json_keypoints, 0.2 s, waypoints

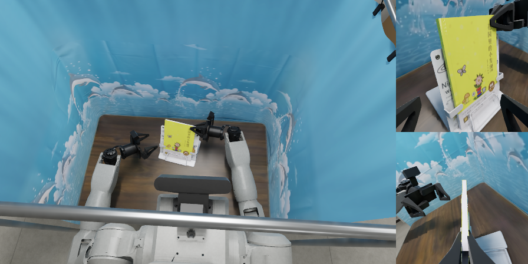R 557 33 202, 16 99 -6, 86 -17 -49, 5. L 486 240 174, 54 -79 -30, -78 -60 19, 89. Camera 22 -13 1310, 42 1 -91, 4 -100 1
{"right": {"points": [537.6, -85.6, 209.8, 545.9, 34.7, 208.3, 567.1, 30.6, 196.2]}, "left": {"points": [421.7, 334.5, 210.3, 443.6, 207.0, 184.8, 528.6, 272.5, 164.2]}}

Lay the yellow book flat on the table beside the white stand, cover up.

{"right": {"points": [541.3, -86.0, 221.9, 551.8, 33.9, 219.3, 569.1, 30.5, 209.8]}, "left": {"points": [421.8, 334.4, 210.5, 443.6, 206.9, 185.0, 528.6, 272.4, 164.4]}}
